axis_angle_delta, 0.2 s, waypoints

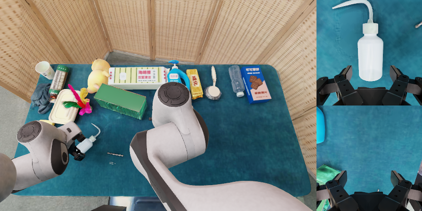R 409 1 208, -1 5 -100, -98 -18 0, 82. L 334 387 52, 0 0 -100, -64 -77 0, 71. Camera 239 2 871, 39 3 -92, 8 -100 0

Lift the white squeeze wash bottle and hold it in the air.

right rotation: 0.86 -0.03 -0.51 0.1
left position: 0.0 0.2 -1.1; rotation: 0.75 0.64 -0.17 0.2; gripper: 7.2
